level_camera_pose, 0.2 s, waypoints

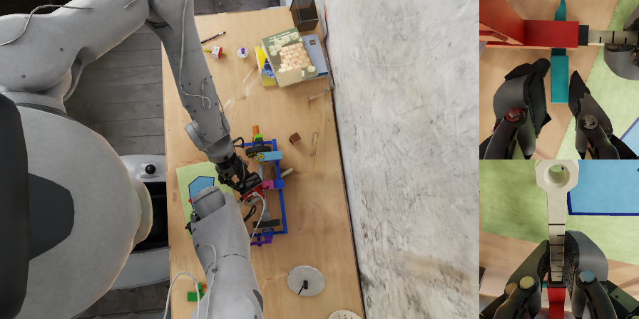R -31 927 22, 11 99 4, -53 2 85, 11. L -1 918 90, 34 79 -51, -83 -1 -56, 15. Camera 949, 0 98 19, 100 0 0
R492732255511599504447502585011 L500729273534579449417499444015

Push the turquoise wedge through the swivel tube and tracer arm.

R492732256511599504448502585000 L500729273534579449417499444026
